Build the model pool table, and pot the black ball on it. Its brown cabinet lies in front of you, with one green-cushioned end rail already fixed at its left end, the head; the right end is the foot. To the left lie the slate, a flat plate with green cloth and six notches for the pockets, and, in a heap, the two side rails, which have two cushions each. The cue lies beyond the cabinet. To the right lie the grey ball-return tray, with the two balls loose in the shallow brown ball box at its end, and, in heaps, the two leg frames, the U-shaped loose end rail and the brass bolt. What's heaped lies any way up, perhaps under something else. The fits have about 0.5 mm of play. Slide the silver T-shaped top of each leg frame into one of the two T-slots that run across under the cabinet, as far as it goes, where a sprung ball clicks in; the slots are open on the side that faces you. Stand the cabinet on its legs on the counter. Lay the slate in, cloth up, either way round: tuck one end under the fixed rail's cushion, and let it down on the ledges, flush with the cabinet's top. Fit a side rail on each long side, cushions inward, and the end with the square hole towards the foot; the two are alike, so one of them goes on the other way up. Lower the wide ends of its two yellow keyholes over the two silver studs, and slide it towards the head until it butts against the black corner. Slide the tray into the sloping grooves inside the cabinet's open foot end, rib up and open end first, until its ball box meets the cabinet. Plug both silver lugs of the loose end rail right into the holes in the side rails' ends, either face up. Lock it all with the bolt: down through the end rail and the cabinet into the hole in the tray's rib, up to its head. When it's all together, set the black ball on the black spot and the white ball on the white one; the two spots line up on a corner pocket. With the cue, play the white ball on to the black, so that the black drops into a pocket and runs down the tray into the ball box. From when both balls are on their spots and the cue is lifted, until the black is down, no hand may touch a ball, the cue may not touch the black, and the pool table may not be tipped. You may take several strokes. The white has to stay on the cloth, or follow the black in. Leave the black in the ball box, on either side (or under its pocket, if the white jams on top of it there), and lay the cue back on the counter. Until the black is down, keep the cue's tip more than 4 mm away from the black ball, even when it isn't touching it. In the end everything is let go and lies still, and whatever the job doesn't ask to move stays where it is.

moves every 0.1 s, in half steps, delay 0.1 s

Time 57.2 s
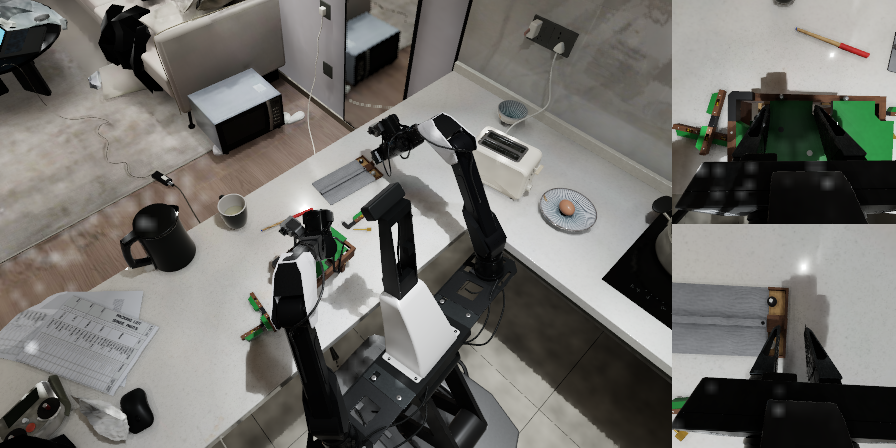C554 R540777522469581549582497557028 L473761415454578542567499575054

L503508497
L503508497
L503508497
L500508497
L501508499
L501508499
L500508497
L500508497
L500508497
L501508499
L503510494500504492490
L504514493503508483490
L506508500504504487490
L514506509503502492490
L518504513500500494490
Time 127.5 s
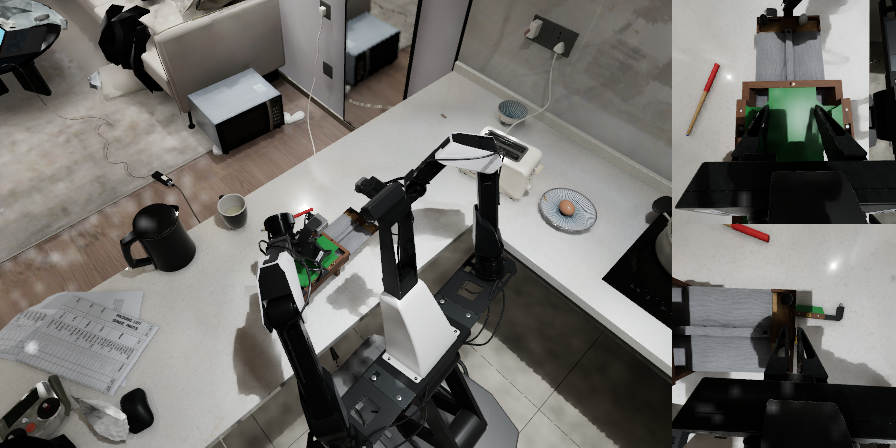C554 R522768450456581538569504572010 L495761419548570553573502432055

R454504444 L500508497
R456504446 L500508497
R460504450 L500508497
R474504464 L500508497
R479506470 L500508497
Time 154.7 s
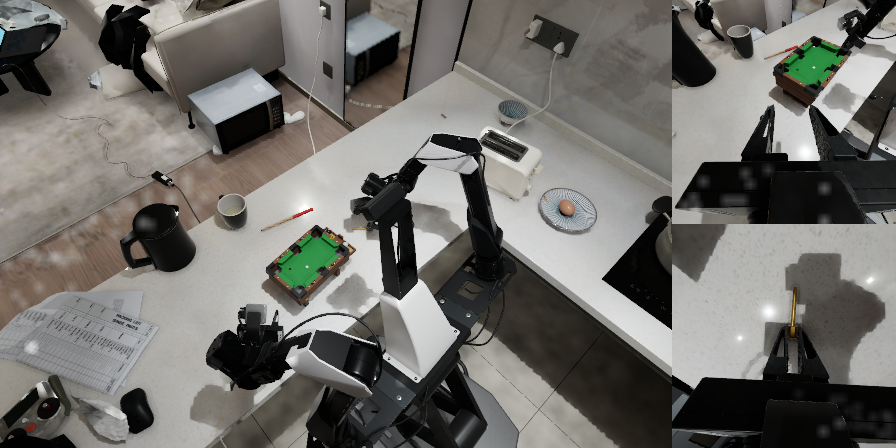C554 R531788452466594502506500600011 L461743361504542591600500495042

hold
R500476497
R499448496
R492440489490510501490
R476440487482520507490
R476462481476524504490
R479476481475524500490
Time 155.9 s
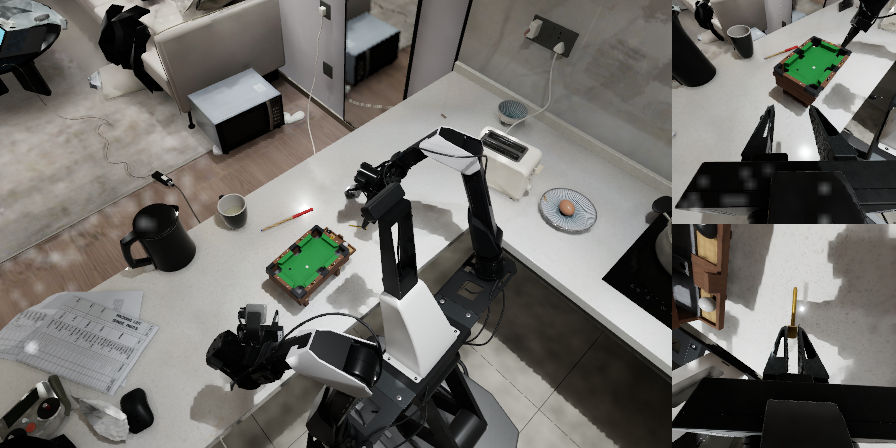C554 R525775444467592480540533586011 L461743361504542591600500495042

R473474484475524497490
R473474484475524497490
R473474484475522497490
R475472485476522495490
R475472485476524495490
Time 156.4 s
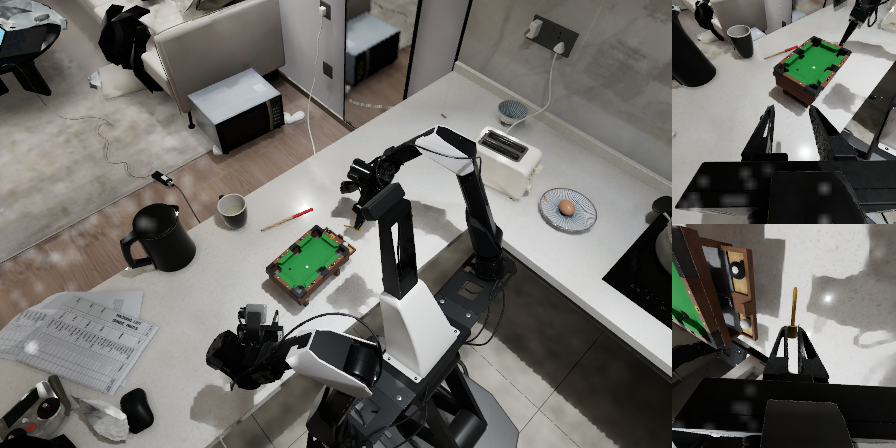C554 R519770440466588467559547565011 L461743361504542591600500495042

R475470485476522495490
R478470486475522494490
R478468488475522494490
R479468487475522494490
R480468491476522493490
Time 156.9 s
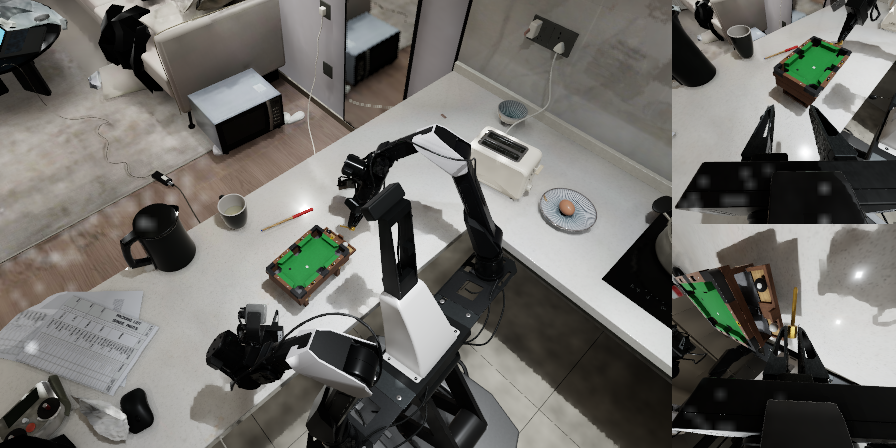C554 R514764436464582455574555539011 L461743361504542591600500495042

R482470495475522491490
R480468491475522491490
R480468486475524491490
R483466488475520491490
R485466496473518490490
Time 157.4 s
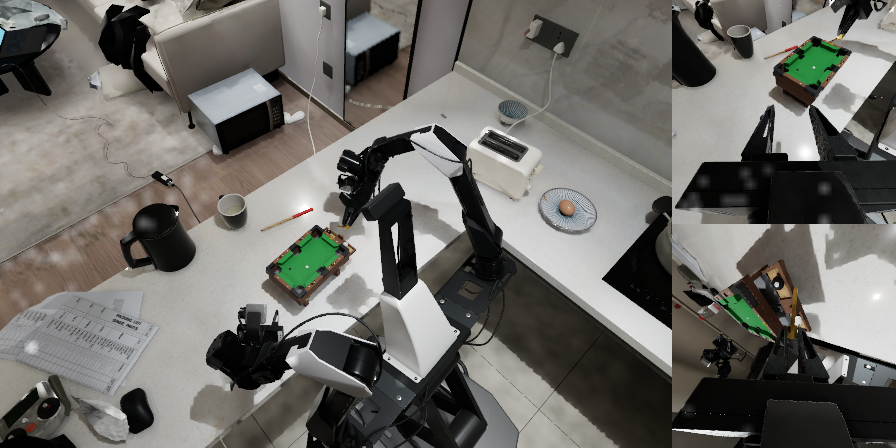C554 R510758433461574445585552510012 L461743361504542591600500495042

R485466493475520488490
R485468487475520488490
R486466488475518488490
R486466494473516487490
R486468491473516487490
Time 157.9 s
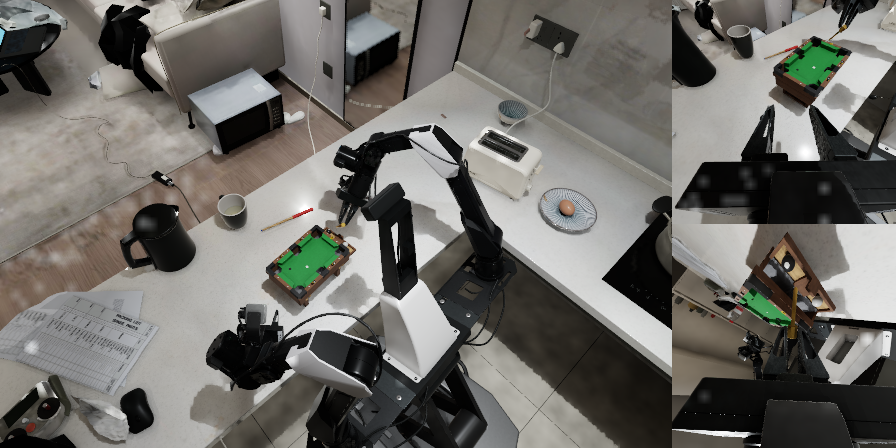C554 R507751430460564434590540485012 L461743361504542591600500495042

R485468487473518487490
R486466486473516484490
R486466486473514487490
R485468487473512487490
R485470487472512485490
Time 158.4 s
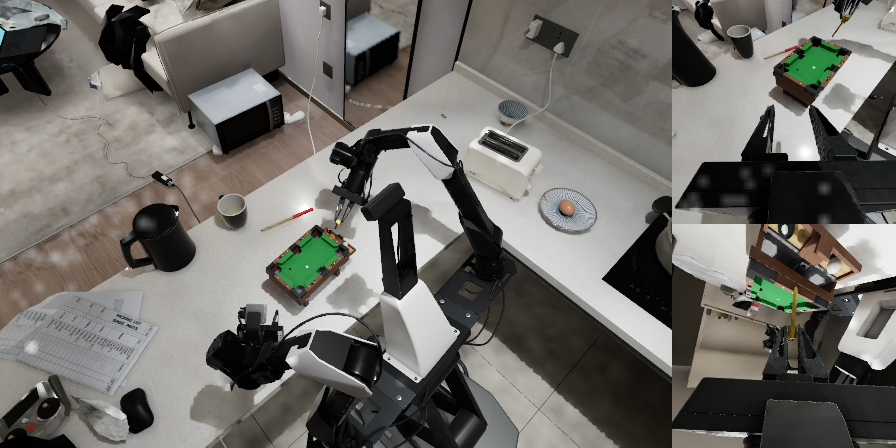C554 R504744428459554426591520463012 L461743361504542591600500495042

R482468484471512484490
R483472483472510483490
R489488489482504490490
R493502496492502497490
R496510499
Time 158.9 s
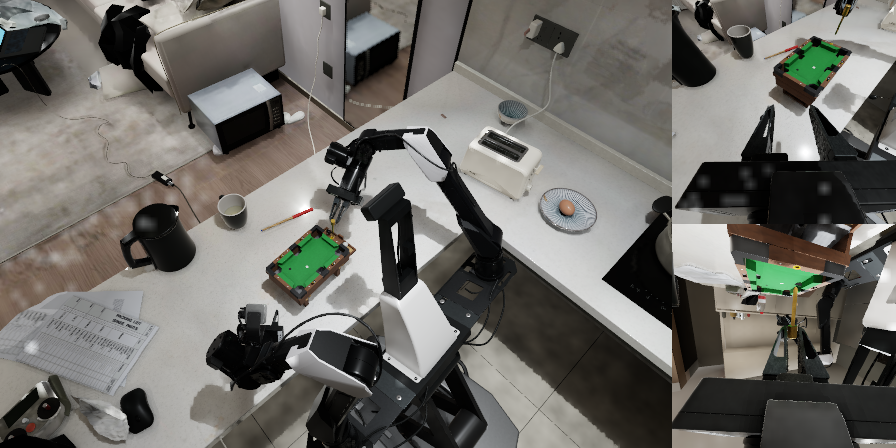C554 R501741425459544420589501455012 L461743361504542591600500495042

R497508500496502499490
R499508501494502500490
R499508501496500499490
hold
hold
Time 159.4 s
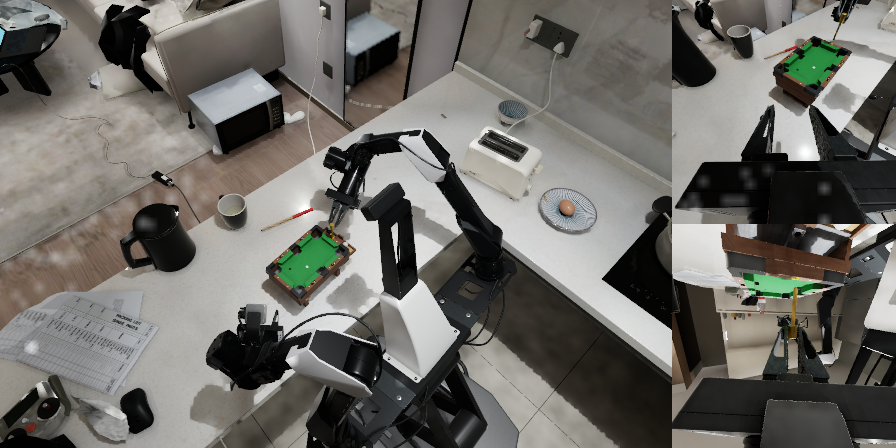C554 R500745424460542419589497455012 L461743361504542591600500495042

R500492500
R500490500
R500492500
R500494500
hold
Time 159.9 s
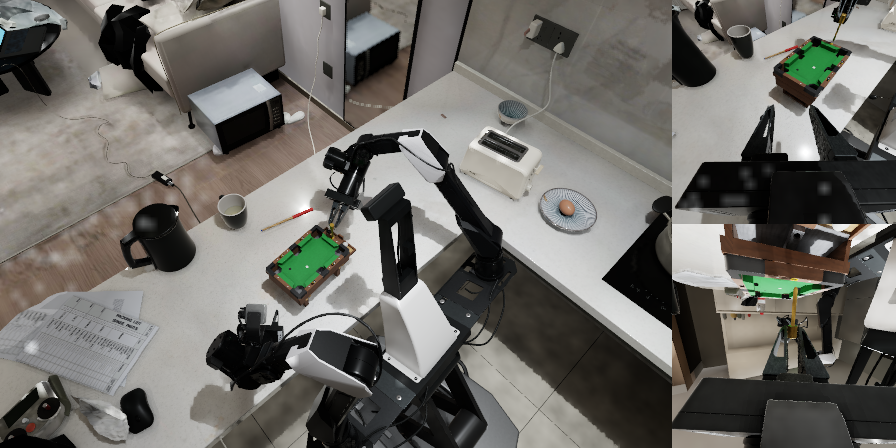C554 R500744424460542419589498455012 L461743361504542591600500495042

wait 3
R499506501
R497512503
R497518503
R497522503
R499524501
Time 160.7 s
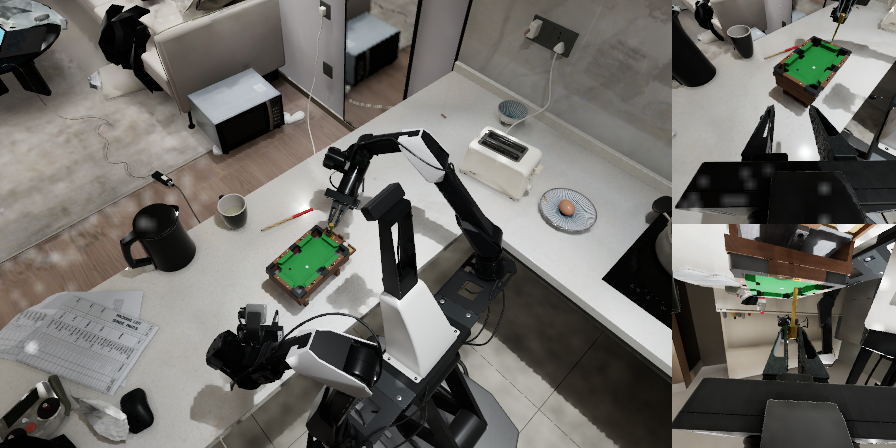C554 R500745425459542419589499455012 L461743361504542591600500495042

R500524500
R501530501
R501536501
R500538500
R500534500
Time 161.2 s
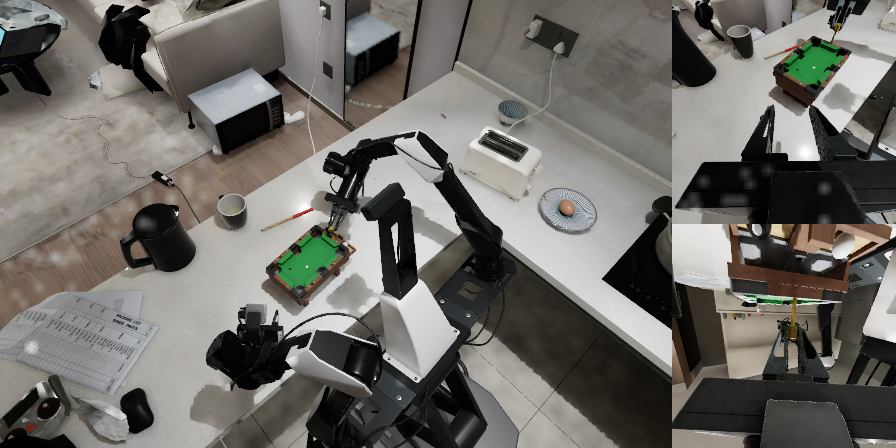C554 R500750425459542419589499455012 L461743361504542591600500495042

R499530501
R499526501
R500524500
R500520500
R499520501
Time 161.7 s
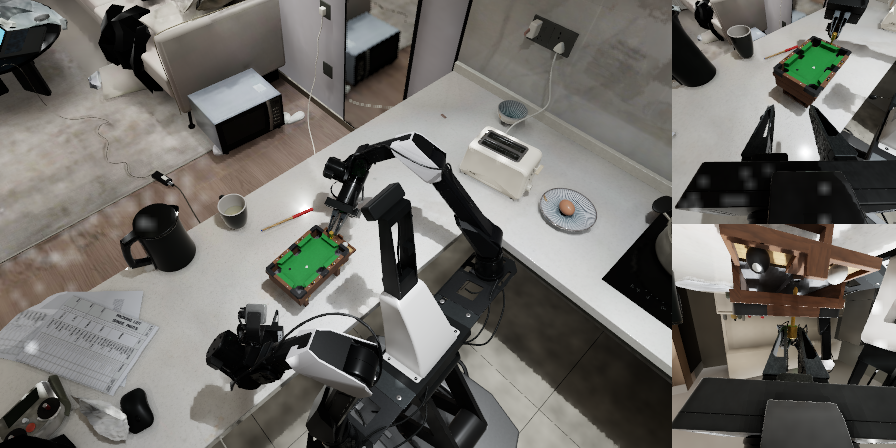C554 R500755425459542419589498455012 L461743361504542591600500495042

R499520501
R500518500
R500512500
R499508501
R499506501
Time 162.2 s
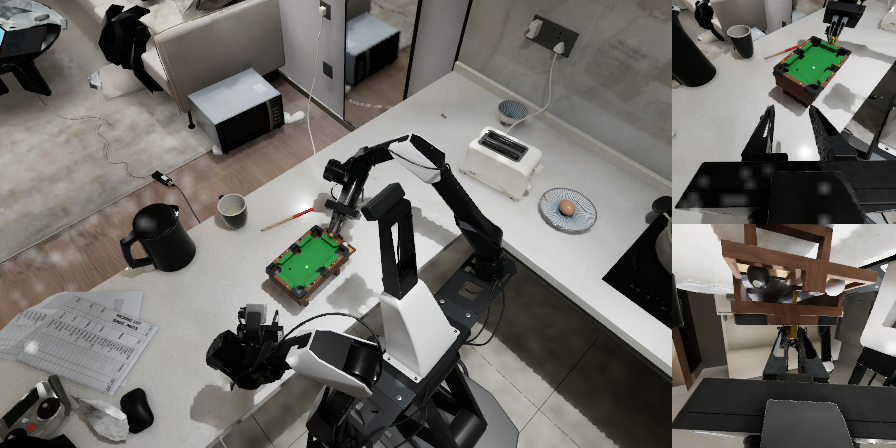C554 R500757425460542419589498455012 L461743361504542591600500495042

R500506500
R500506500
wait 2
R499500501500500500517
R499498501500500500517
R500500500500500500514
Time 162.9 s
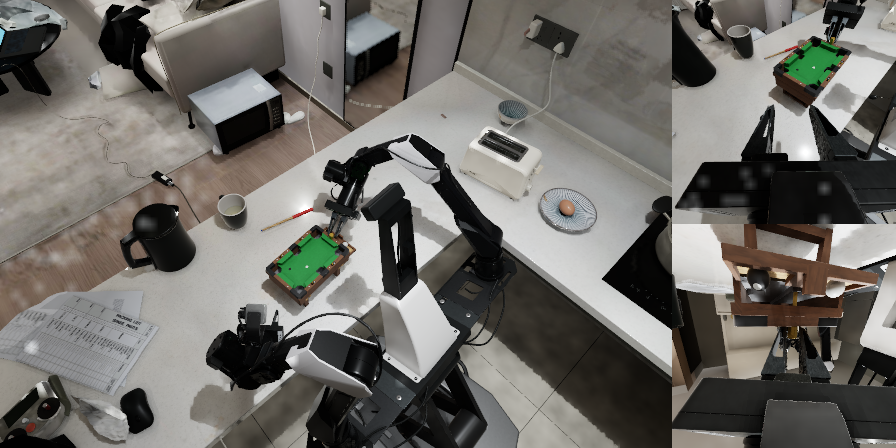C554 R500758425460542418589498455026 L461743361504542591600500495042

hold
R507474510503498503500
R512452521506496506500
R512456524512492516500
R511470517519486523500
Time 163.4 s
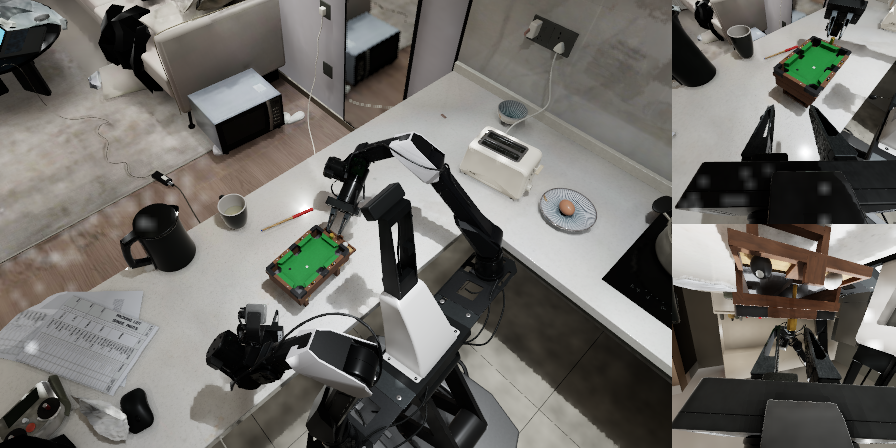C554 R501753427460543419591506459027 L461743361504542591600500495042

R511488511522484523500
R510494510521484522500
R510500510521484522500
R508502509521484522500
R508502509521482519500
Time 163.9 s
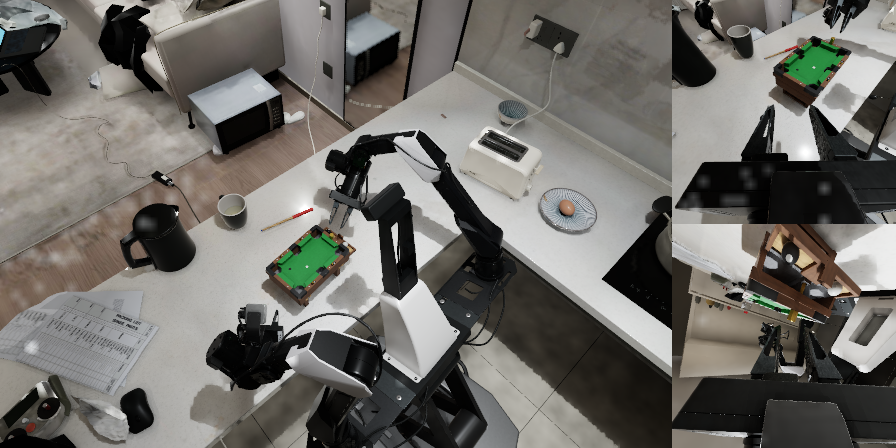C554 R503753430462550422592532476027 L461743361504542591600500495042

R508500509521482519500
R504502510519482520500
R506506509520482517500
R504506504520480517500
R503504500521480519500
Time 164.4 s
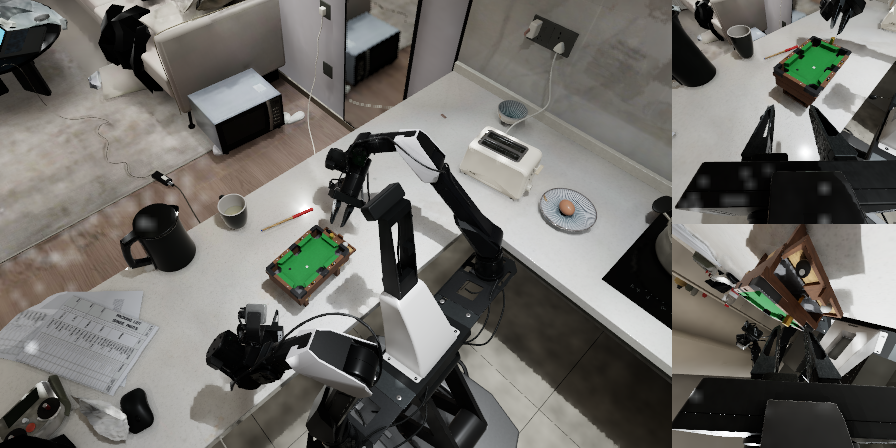C554 R504754432465558426586551500027 L461743361504542591600500495042

R503504500521478519500
R504504504519476520500
R503504503518476519500
R503508503518478516500
R503506503520478514500
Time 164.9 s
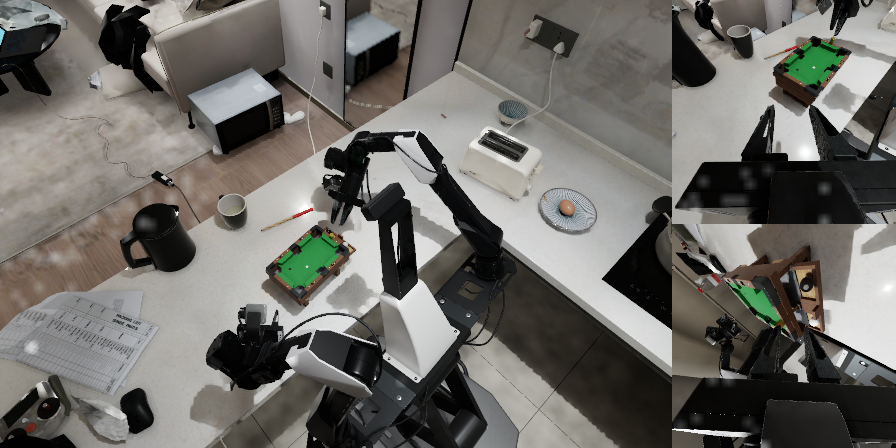C554 R504757434468565431573563526027 L461743361504542591600500495042

R501504501520476517500
R500504500520476517500
R503506500518476516500
R501504499518476516500
R501504499520476514500
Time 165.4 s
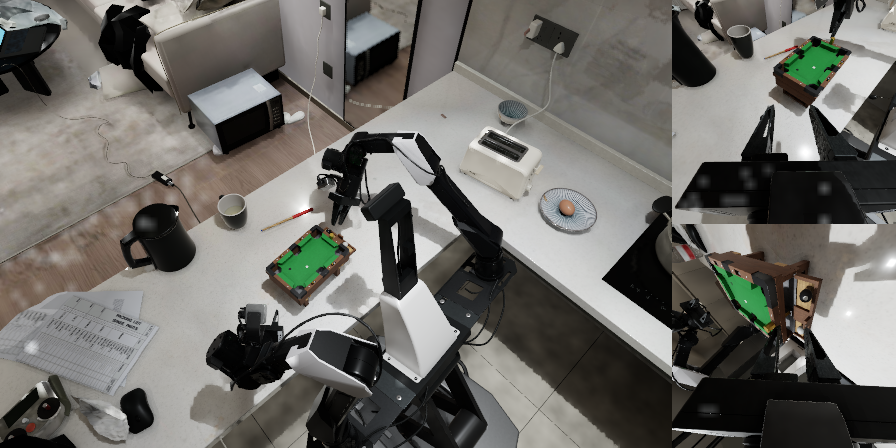C554 R504759435471573437554566552027 L461743361504542591600500495042

R500502497518474516500
R500502497517472514500
R501502499518474513500
R500502497518474513500
R500500494517472514500
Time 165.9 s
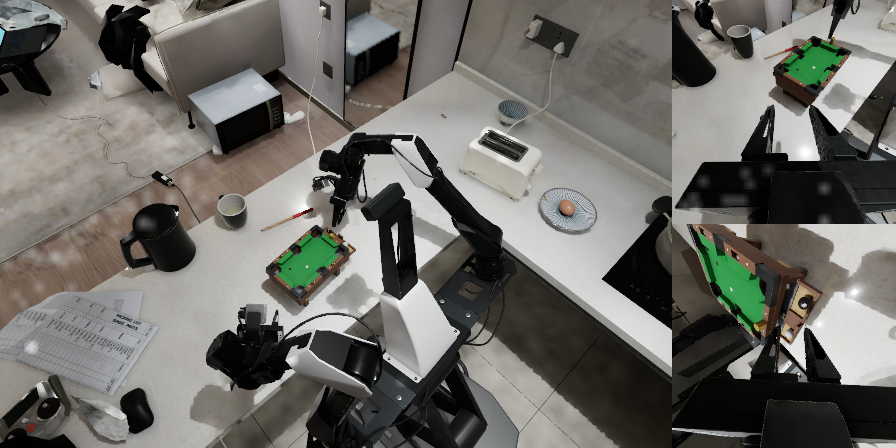C554 R504761436475579444531561573027 L461743361504542591600500495042

R499498496517472514500
R501500496517474514500
R501498496517474514500
R501496496517472514500
R499494496517472514500
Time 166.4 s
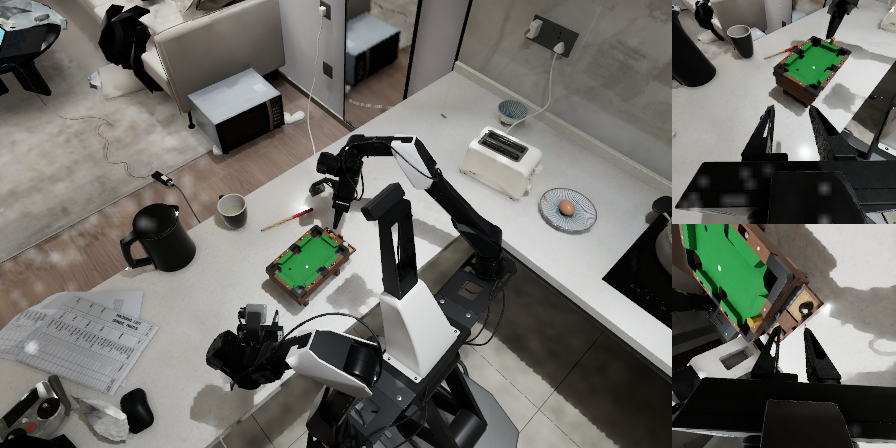C554 R504762436477584451503551586027 L461743361504542591600500495042

R497494497518472513500
R499494496518472513500
R499496496515470513500
R500496497515470513500
R499496499517472512500
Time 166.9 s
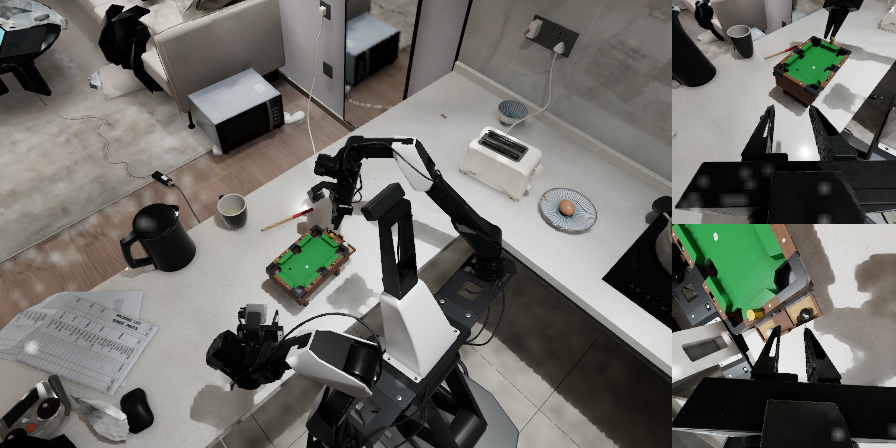C554 R503762436478588459474536590027 L461743361504542591600500495042

R500494497517472512500
R497492497517470512500
R499494499517470512500
R497494500517472512500
R499494501515472510500
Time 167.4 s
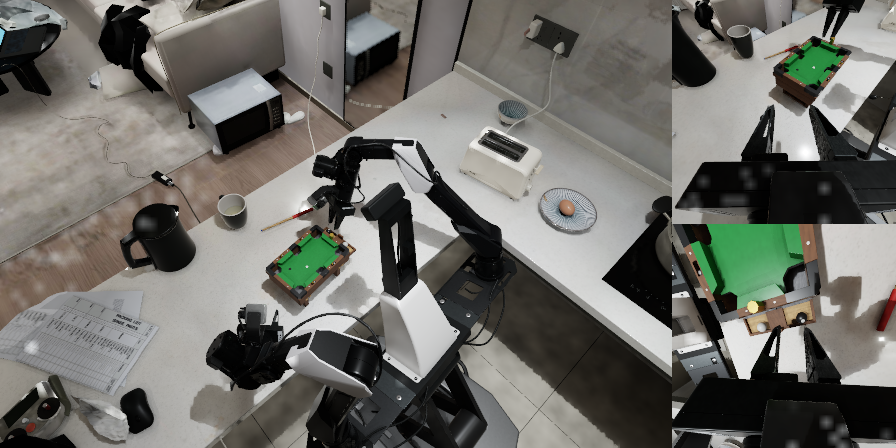C554 R502762437478592467449518584027 L461743361504542591600500495042

R499494504515470510500
R497494506517470512500
R498498507517472509500
R500496506514474509500
R503496503507486504500
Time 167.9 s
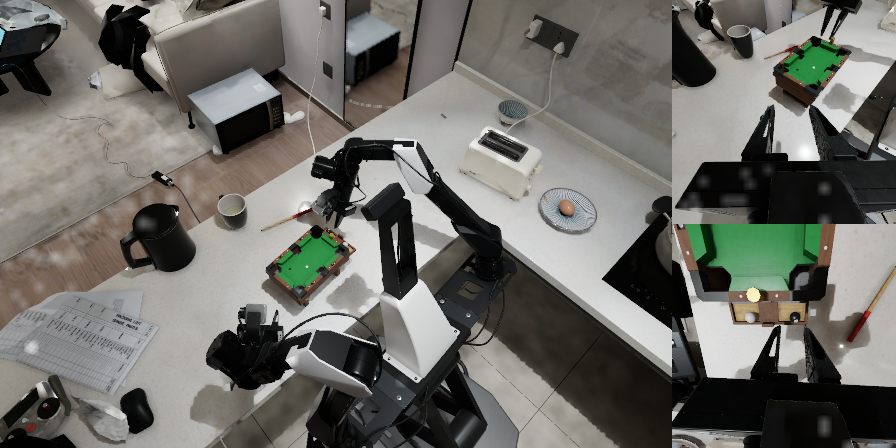C554 R501762439477594475428501569027 L461743361504542591600500495042

R503494500
R501494499
R501494499
R503496497
R504496499
R501496499
R501496499
hold
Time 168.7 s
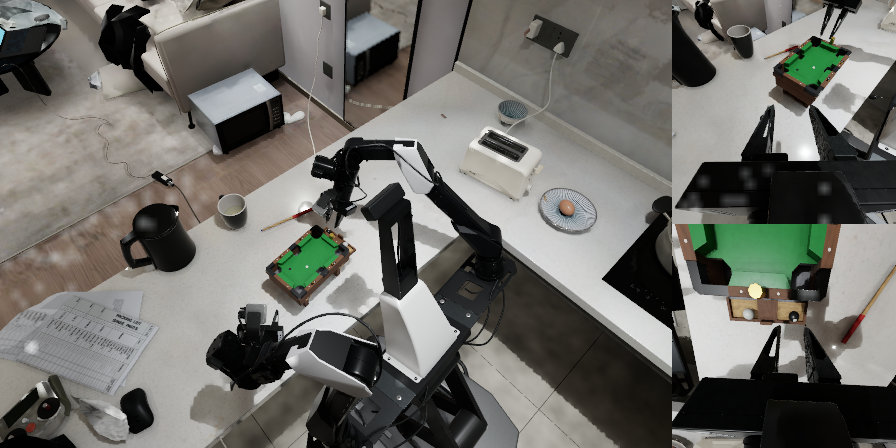C554 R501762439477594475427500568027 L461743361504542591600500495042

hold
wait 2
R494512497
R487524496
R486528494
R490528493
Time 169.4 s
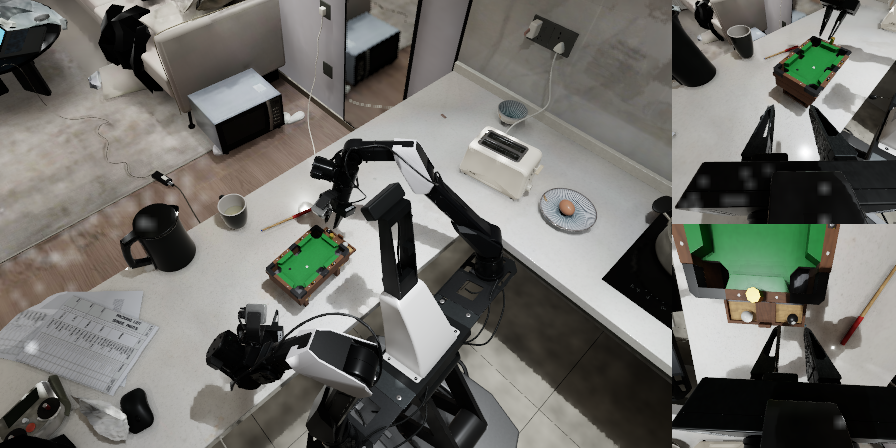C554 R499764438476594475426499568027 L461743361504542591600500495042

R492524494
R493520493
R493518493
R496516493
R500516494
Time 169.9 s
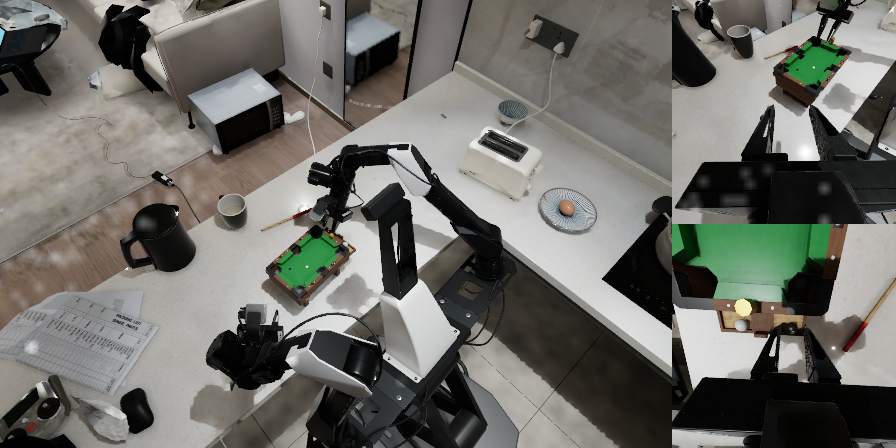C554 R498767437476594475426499568027 L461743361504542591600500495042

R503518494
R504512496
R501504499500500500480
R499500501501500501480
R499500501500500500489
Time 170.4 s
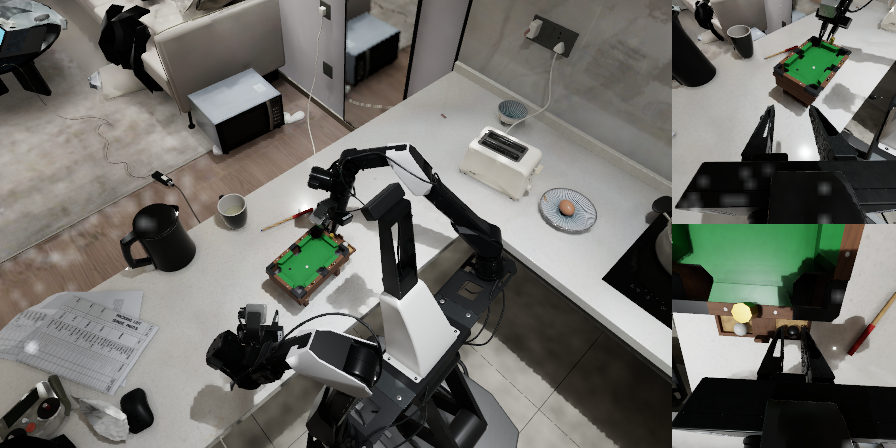C554 R498770436477594475426500568016 L461743361504542591600500495042

R499500499500500500493
R499502499500500500493
R499502499500500500493
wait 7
R500474500501500507490
R500446500501500513490
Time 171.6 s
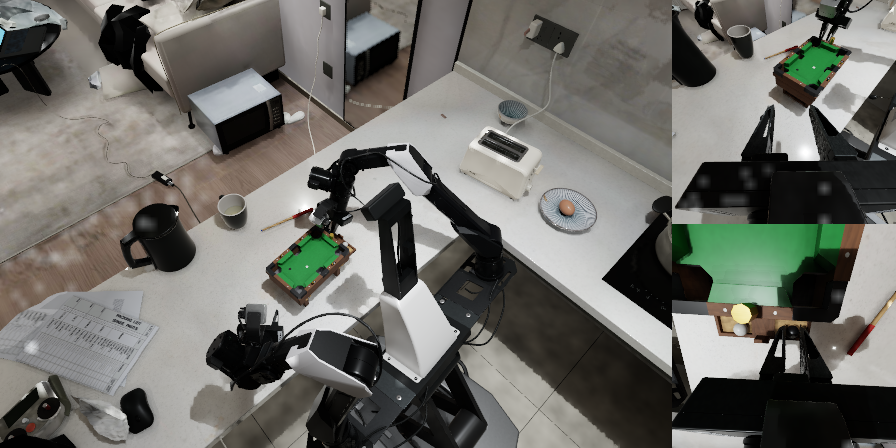C554 R498769436477594476426499568016 L461743361504542591600500495042

R500418500503500520490
R499406501502500523490
R488416484498506524490
R475430468494512525490
R464460449488518522490
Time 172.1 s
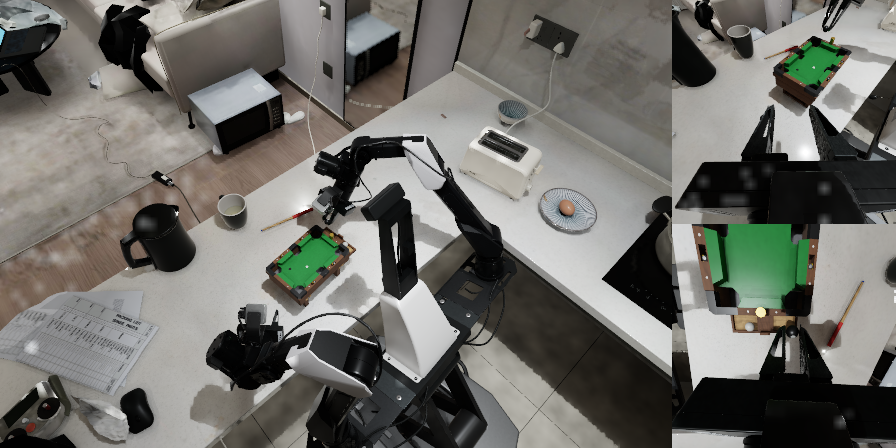C554 R495752433459588476431487571016 L461743361504542591600500495042

R460484439486520517490
R472498454490512510490
R471502453489512508490
R463502447486520511490
R470502454490514510490
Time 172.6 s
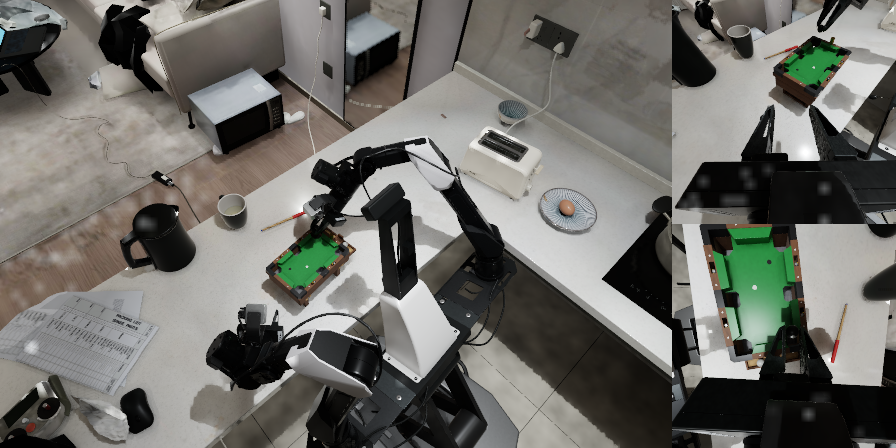C554 R486749422445580475447489584016 L461743361504542591600500495042

R471502447490510510490
R461500446486518511490
R470502457489514508490
R470506449489512508490
R464502449486518511490
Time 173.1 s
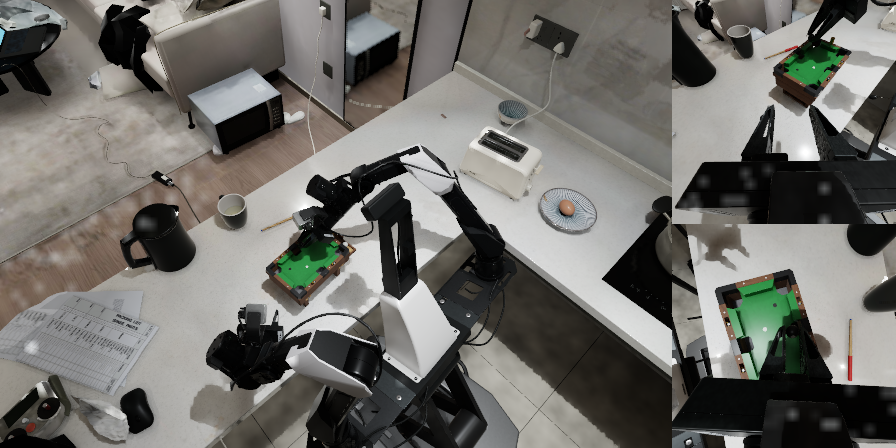C554 R478749410436572475459495591016 L461743361504542591600500495042

R470504454490514510490
R478514457493510507490
R479518467493510507490
R481520471493508504490
R489516480496504501490
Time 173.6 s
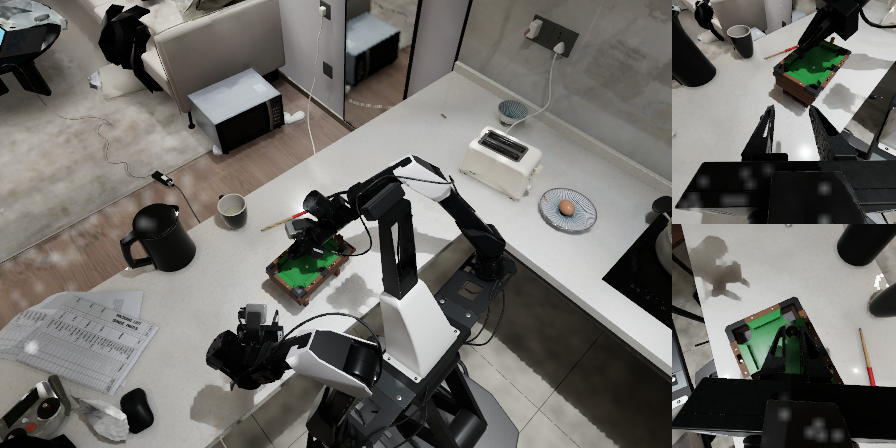C554 R471751401428566477470500595016 L461743361504542591600500495042

R494516491
R497518500
R500518503
R500518503
R500518503
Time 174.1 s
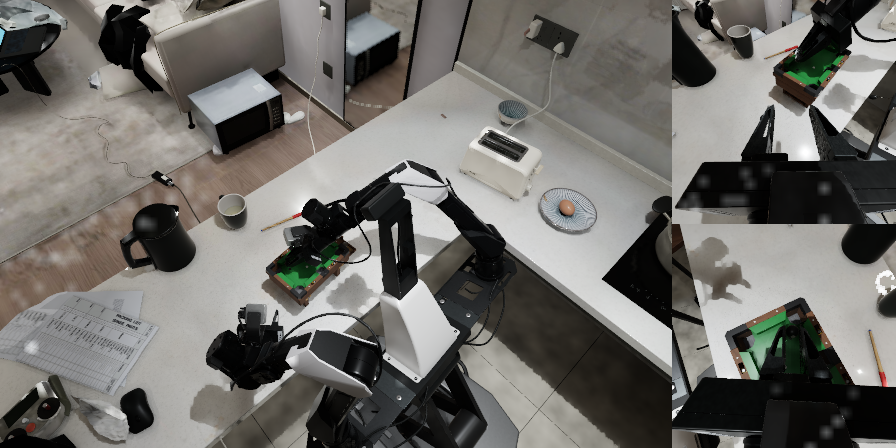C554 R471755399428565477470501595016 L461743361504542591600500495042

R500516503
R500516506
R500510506
R500506503
hold
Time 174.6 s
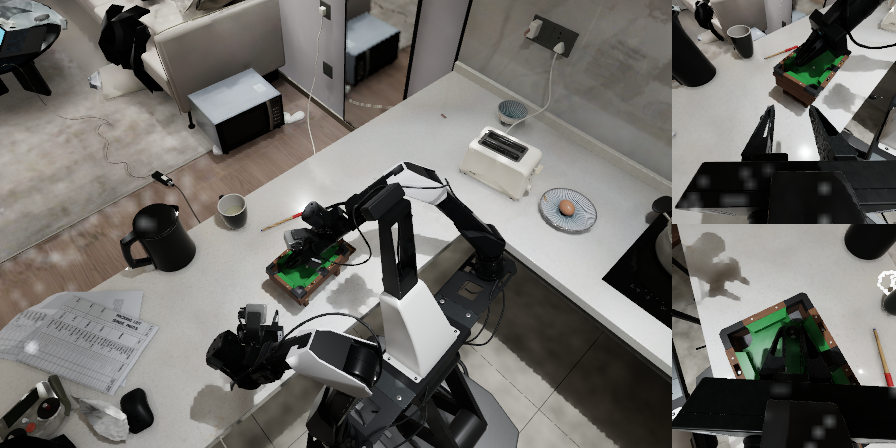C554 R471758400428565477470501595016 L461743361504542591600500495042

hold
hold
R501506504
R503512503
R503512503
R503512500
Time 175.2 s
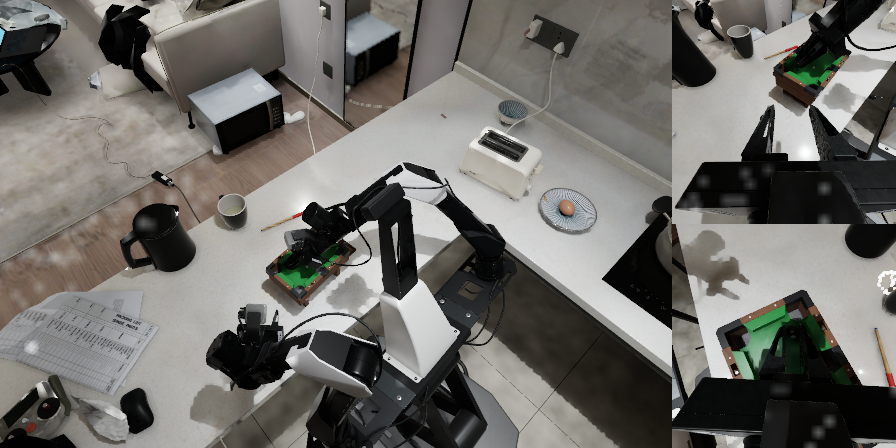C554 R471759400428565477470501595016 L461743361504542591600500495042

R501510501
R501508501
R500504500
R499502501
hold
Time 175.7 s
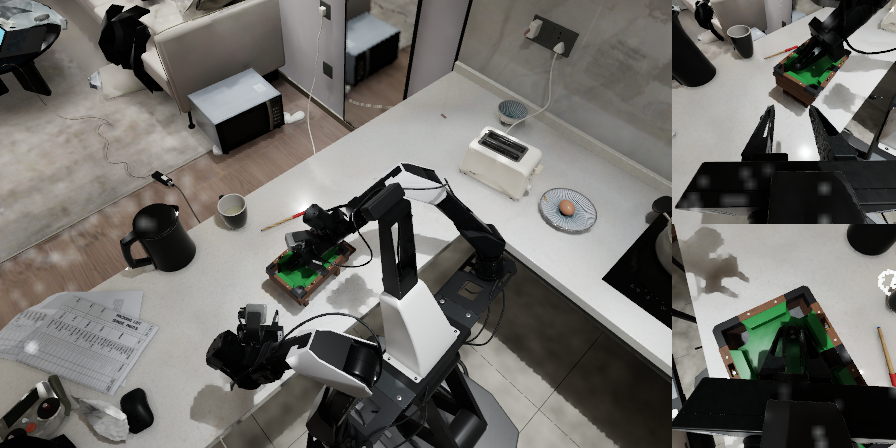C554 R471761400428565477470501595016 L461743361504542591600500495042

R499500501500500500514
R499498501500500500513
R499500501500500500510
hold
hold
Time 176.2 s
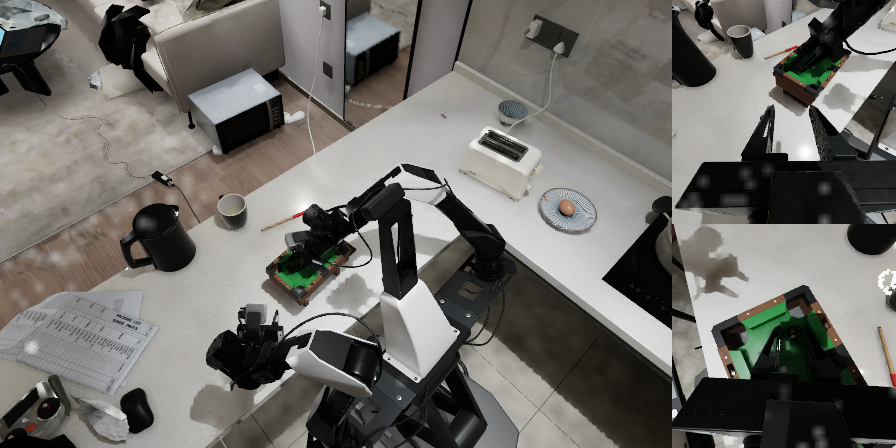C554 R471761400428565477470501595027 L461743361504542591600500495042

hold
R511486500
R523476498
R524456502
R518444505
R522440514501498499500
R529440524503494497500
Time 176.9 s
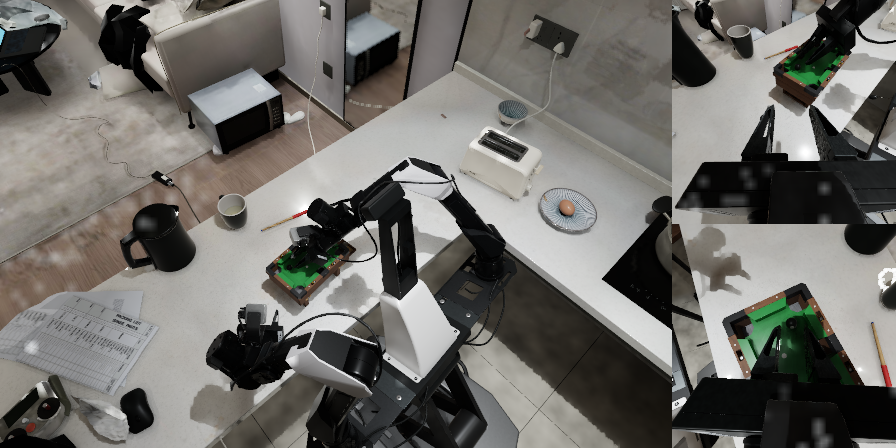C554 R476754402429567477469501595027 L461743361504542591600500495042

R545460537507488493500
R557480542509484489500
R552494542509488486500
R555494542510488485500
R559490543510484485500
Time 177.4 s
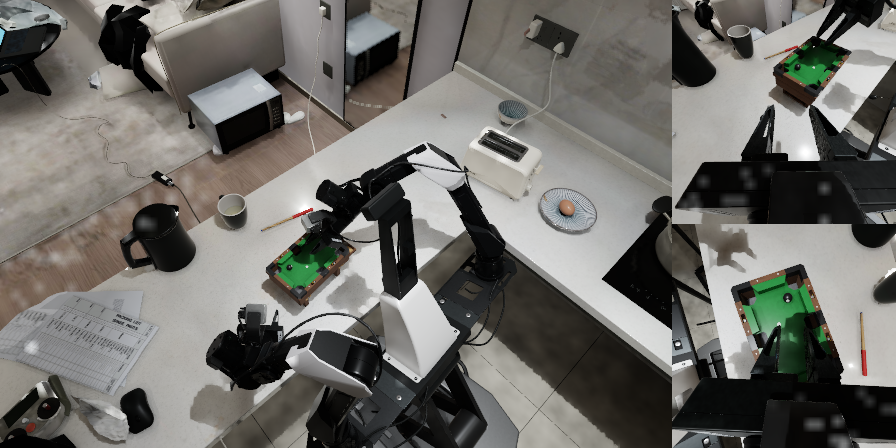C554 R488750409440575473457497590027 L461743361504542591600500495042

R550488540507488487500
R550484543509488489500
R557490542512484486500
R548494538509488489500
R545498535509486489500
